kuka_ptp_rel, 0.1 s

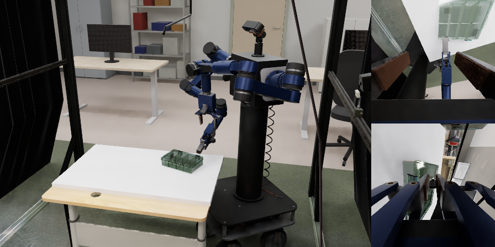R joints 129 -82 104 143 64 -5, 302 42 80, 69 61 -38, 19 35 92, 12. L joints -16 59 -94 64 -77 67, 276 93 238, -12 -9 -99, 60 -80 0, 75. Camera 980 1676 882, -32 -88 -34, -94 34 0

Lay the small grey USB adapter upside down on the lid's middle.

R: PTP_REL {A1 0.86, A2 0.06, A3 -0.26, A4 1.00, A5 0.09, A6 -5.58}
R: GRIP(5.3)
